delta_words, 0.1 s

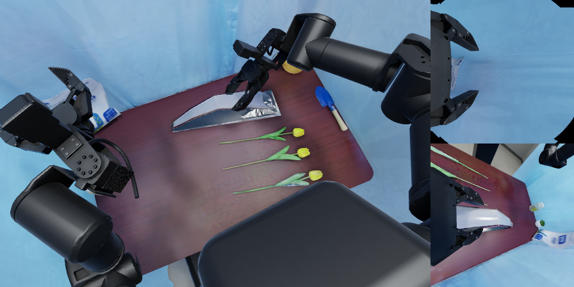R 54 716 366, -54 72 -43, -35 27 90, 63. L -355 366 220, -74 5 67, 67 0 74, 108. Camera 836, 0 96 28, 100 0 0

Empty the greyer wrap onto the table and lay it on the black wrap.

R right 16 down 13 away 5 tipaway 1 tipright 2 close 11 L right 0 tipaway 0
